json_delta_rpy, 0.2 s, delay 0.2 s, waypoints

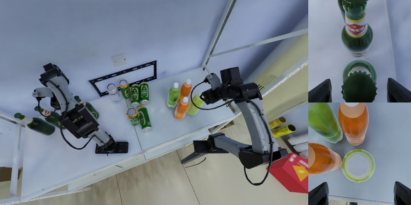R 222 -238 287, 47 23 -85, 47 -89 2, 71. L 195 574 250, -17 55 -81, 95 30 0, 59. Camera -171 50 929, 47 -1 -88, -1 -100 0

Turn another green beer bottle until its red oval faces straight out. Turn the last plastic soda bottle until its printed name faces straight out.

{"right": {"position": {"x": -2.0, "y": 2.4, "z": -0.6}, "rotation": {"roll": 1.0, "pitch": -0.1, "yaw": 0.2}, "grip": 0.73}, "left": {"position": {"x": -6.8, "y": -5.7, "z": 8.7}, "rotation": {"roll": -0.2, "pitch": 1.5, "yaw": 0.0}, "grip": 0.73}}
